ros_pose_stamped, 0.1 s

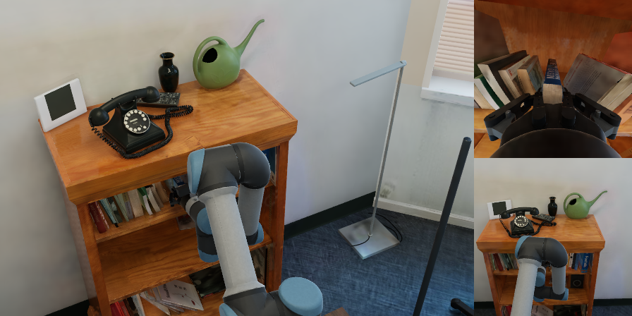R 713 57 73, 97 -2 -25, 0 -100 8, 32. Camera -824 603 1450, 71 -36 -61, -45 -89 0
pose: {position: {x: 0.7125, y: 0.0572, z: 0.0725}, orientation: {x: 0.791, y: 0.026, z: 0.610, w: 0.032}}
gripper: {position: 0.0322}

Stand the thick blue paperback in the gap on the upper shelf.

pose: {position: {x: 0.7126, y: 0.0575, z: 0.0722}, orientation: {x: 0.791, y: 0.026, z: 0.610, w: 0.032}}
gripper: {position: 0.0058}
